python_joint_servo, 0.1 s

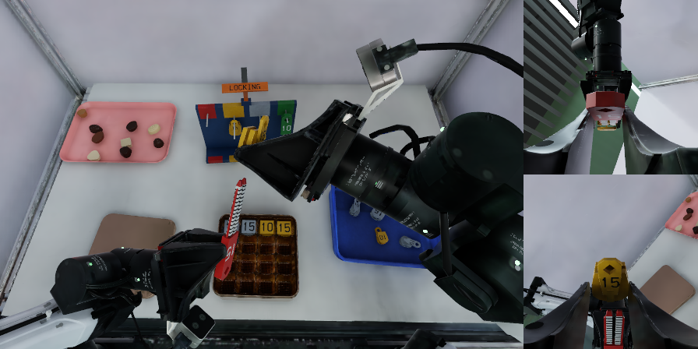R joints 42 62 72 -8 -15 45, 219 -16 460, 54 84 5, 63 -36 -69, 31. L joints -46 67 18 80 49 107, 132 25 355, -15 -93 35, 62 -36 -70, 26. Camera 27 -23 737, 49 1 -87, 1 -100 0
right.servo_j([0.735, 1.080, 1.262, -0.135, -0.261, 0.780])
right.gripper.move(0.031)
left.servo_j([-0.797, 1.166, 0.309, 1.401, 0.860, 1.863])
left.gripper.move(0.026)

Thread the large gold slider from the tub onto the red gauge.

right.servo_j([0.740, 1.083, 1.262, -0.124, -0.239, 0.777])
right.gripper.move(0.000)
left.servo_j([-0.802, 1.155, 0.305, 1.396, 0.854, 1.872])
left.gripper.move(0.000)
